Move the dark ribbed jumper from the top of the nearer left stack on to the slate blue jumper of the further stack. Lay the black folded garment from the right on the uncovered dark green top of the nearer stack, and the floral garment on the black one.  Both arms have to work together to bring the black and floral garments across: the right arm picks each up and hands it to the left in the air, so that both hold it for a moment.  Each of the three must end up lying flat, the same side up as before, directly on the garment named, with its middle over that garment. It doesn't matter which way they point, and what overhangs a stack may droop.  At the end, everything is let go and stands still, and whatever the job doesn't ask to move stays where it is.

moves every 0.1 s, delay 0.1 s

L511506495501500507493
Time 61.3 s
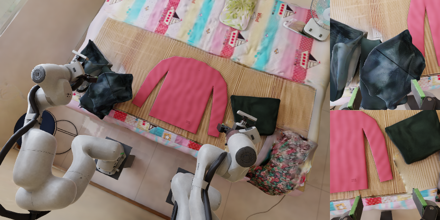C574 R581736292519587545593499463087e511692158 L390738368519588543592499461087e387682220

L521512490502500515493
L528515487502499519488
L524515487502498518494
L523513489502499517488
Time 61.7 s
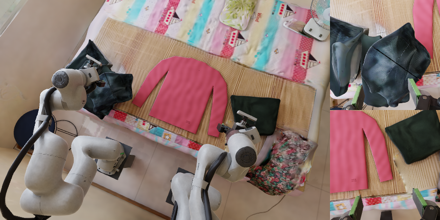C574 R581736292519587545593499463087e511692158 L398743364501590544590518461077e393685216

L525514488503499518493
L525514488503499518488
L524513488503499518494
L524513489502499517488
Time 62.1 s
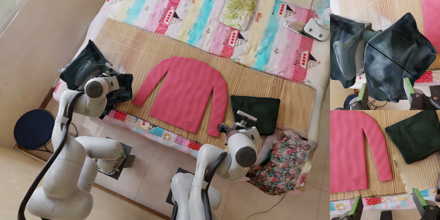C574 R581736292519587545593499463087e511692158 L407748360481586547584539462066e400687212

L524513488502499518493
L525513488502499518488
L526515489502499517493
L525519490502499515490
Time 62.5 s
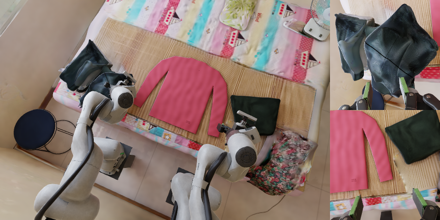C574 R581736292519587545593499463087e511692158 L419754354457576549569563464049e407687211

L524523491502499514500
L515517494501499509500e509489513
L513518496501499508500e510488515
L514521495501500508500
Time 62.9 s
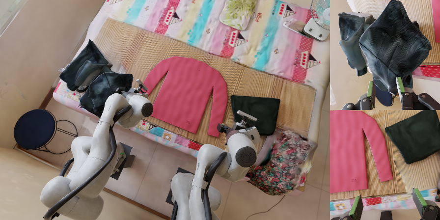C574 R581736292519587545593499463087e511692158 L427762351445567550558574465042e412684215

L517527492502500509500
L509514497501500505500
L506509500500499503500
L507511498500500503500
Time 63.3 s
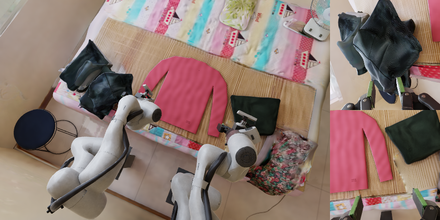C574 R581736292519587545593499463087e511692158 L432771349439560551550580466042e418680221

L508515496501500505500
L507511498501500504500
L505507499
L505506500500499502500
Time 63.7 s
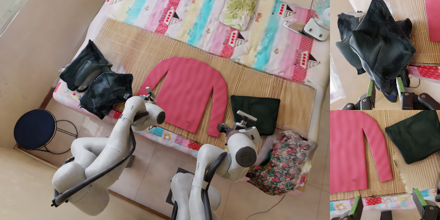C574 R581736292519587545593499463087e511692158 L434775347436557551546582466042e421679225

L503506499e504494511
L504506499501500502500
L504506499
L503505499501500502500
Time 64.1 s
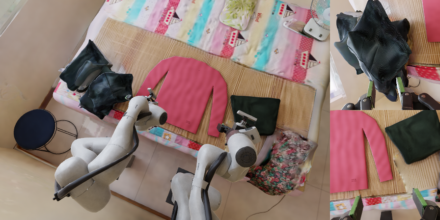C574 R581736292519587545593499463087e511692158 L436778347434556551545583466042e423677229

L502503500
hold
hold
hold
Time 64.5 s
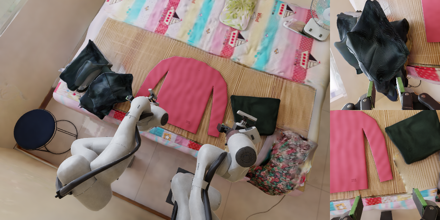C574 R581736292519587545593499463087e511692158 L437779347434555551544584467042e425677230

hold
L492510506
L484520513
L483523514
L487518513
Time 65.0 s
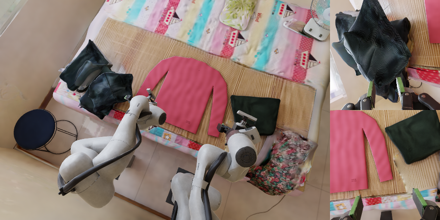C574 R581736292519587545593499463087e511692158 L432784350433554551543584467042e428676233

L491512509
L489514508500501501500
L490513508
L496507505
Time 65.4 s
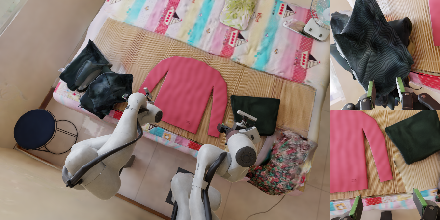C574 R581736292519587545593499463087e511692158 L428789353433554551543584467042e432675239

L497504504e500497509
L496503504e499496509
L494505504
L494505505
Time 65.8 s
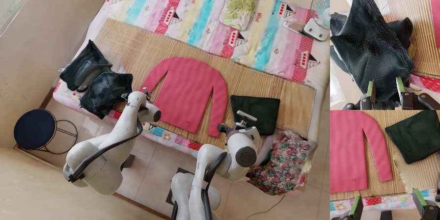C574 R581736292519587545593499463087e511692158 L426791355433554551542584467042e433674243

L496505505
L496505504
L496504503
L497502502500500500460
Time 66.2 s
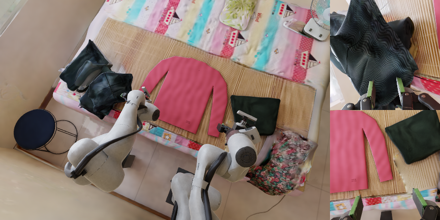C574 R581736292519587545593499463087e511692158 L424793356433554551542584467042e434674246

L499501500500500500460
L499501500500500500461
L499501500500500500471
L499501500500500500481
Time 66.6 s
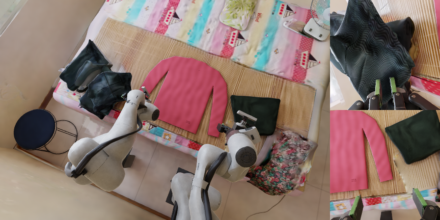C574 R581736292519587545593499463087e511692158 L424793357433554551542584467016e435674246

L499501500500500500489
L500501500500500499490
L500500500500500500490
hold
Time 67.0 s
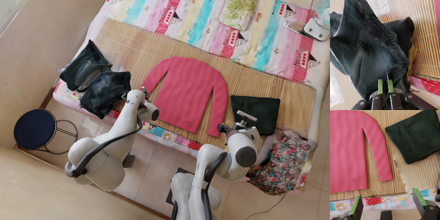C574 R581736292519587545593499463087e511692158 L424793357433554551543584467010e434674246

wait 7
L499490502492500498490
L498480505484501497490
L497474507480500495490
L497475506481501496490
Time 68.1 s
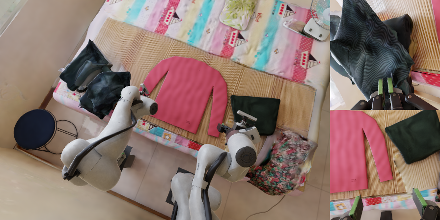C574 R581736292519587545593499463087e511692158 L423790358435561545544579457010e430672246

L497477508481502497491
L495476511482502496491
L494476515482502496491
L493475517481503496491
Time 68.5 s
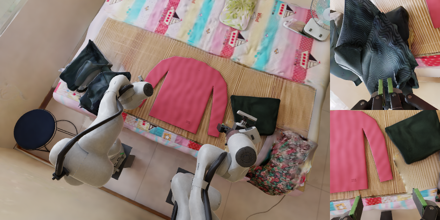C574 R581736292519587545593499463087e511692158 L421778363440575527546560435009e422669249

L493473519482504496491
L494472520484504495492
L496479513489502497492
L494479511491501497492
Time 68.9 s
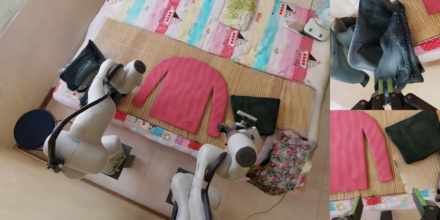C574 R581736292519587545593499463087e511692158 L417768370445583511545540421009e418667257

L492476513491501495492
L490474515492500494492
L488474513496498493492
L488476509499496492492
